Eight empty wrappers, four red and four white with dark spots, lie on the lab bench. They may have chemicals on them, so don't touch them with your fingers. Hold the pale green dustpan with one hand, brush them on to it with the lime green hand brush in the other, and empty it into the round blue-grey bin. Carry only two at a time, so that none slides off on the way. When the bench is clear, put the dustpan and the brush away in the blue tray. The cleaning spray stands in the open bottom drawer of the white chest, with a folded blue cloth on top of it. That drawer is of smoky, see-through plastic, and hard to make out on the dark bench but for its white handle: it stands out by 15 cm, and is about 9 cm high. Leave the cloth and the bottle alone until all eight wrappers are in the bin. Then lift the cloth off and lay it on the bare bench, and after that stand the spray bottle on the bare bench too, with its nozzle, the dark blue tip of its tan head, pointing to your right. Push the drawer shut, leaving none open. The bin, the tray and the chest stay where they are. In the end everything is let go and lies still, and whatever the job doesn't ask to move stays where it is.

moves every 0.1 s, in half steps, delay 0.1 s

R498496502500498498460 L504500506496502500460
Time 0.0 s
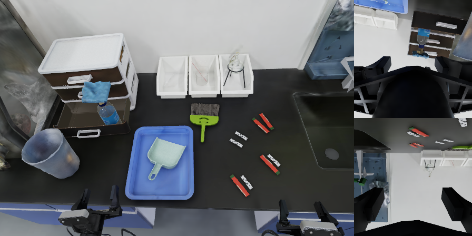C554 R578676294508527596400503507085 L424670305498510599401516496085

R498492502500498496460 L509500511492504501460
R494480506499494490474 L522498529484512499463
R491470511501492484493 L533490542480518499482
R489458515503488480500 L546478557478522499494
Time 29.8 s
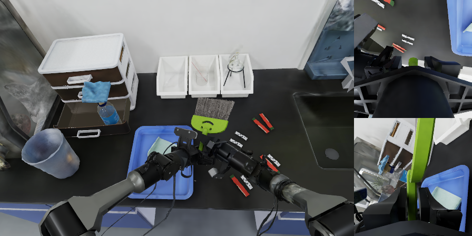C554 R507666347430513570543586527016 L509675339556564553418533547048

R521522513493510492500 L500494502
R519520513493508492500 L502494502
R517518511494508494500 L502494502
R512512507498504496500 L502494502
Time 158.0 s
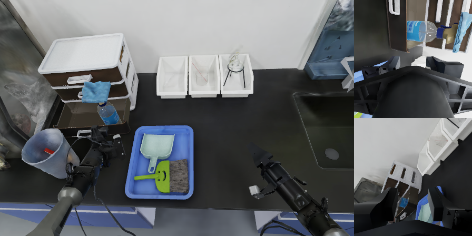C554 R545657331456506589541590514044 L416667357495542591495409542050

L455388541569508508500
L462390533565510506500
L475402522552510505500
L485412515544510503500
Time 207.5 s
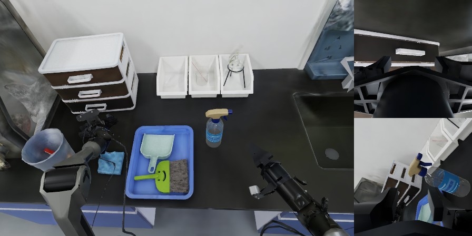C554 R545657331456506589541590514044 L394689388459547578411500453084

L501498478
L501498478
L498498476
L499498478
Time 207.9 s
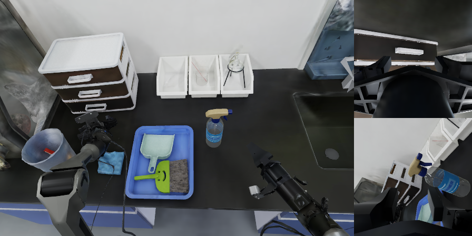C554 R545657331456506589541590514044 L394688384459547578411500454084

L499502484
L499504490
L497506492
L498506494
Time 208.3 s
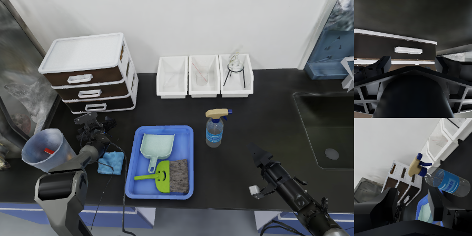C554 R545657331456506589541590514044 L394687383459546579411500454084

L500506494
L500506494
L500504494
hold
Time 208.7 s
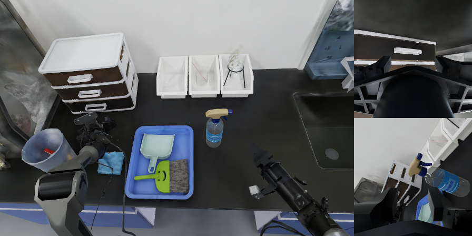C554 R545657331456506589541590514044 L394688382459547578412500453084

hold
hold
hold
hold
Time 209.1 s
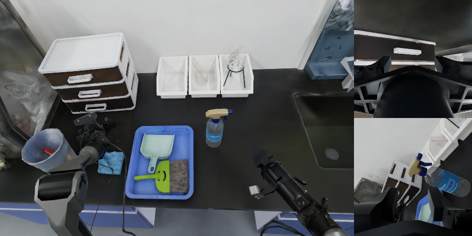C554 R545657331456506589541590514044 L394688382459547578412500453084

hold
hold
hold
hold
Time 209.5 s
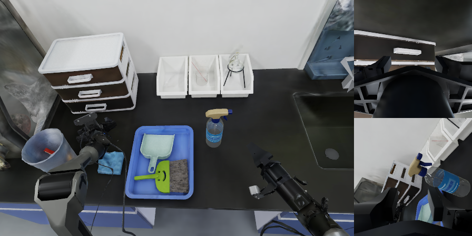C554 R545657331456506589541590514044 L394688382459547578412500453084

hold
hold
hold
hold
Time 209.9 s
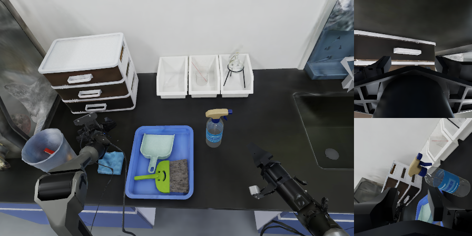C554 R545657331456506589541590514044 L394688382459547578412500453084

hold
hold
hold
hold
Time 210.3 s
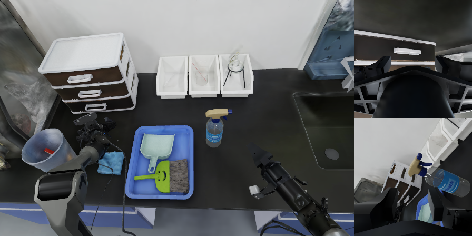C554 R545657331456506589541590514044 L394688382459547578412500453084

done
